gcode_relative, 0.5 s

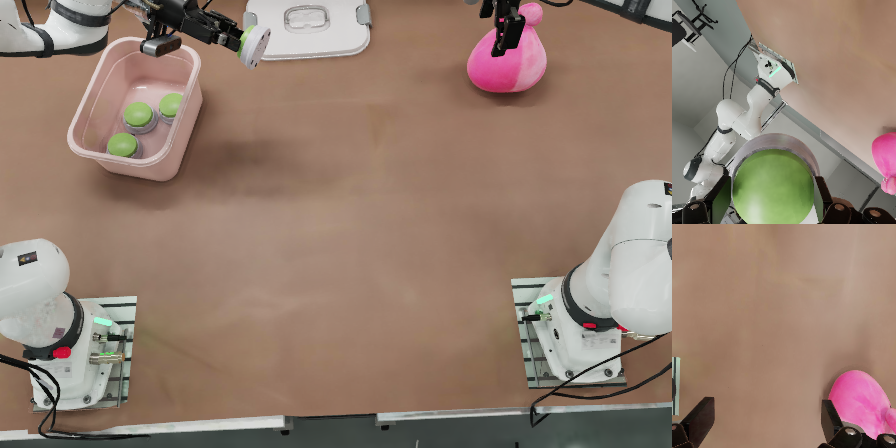R 403 -325 415, -3 0 -100, 100 7 -3, 84. L 469 125 352, -44 -87 -22, 74 -21 -64, 66. Camera -272 -23 1195, 39 -1 -92, -5 -100 -1

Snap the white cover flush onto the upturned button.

T1 G91 G1 X0.0 Y-0.1 Z-0.6 A-0.2 B-0.3 C0.2 S84.2
T2 G91 G1 X-2.7 Y116.2 Z-58.2 A27.2 B-25.4 C-19.0 S27.5
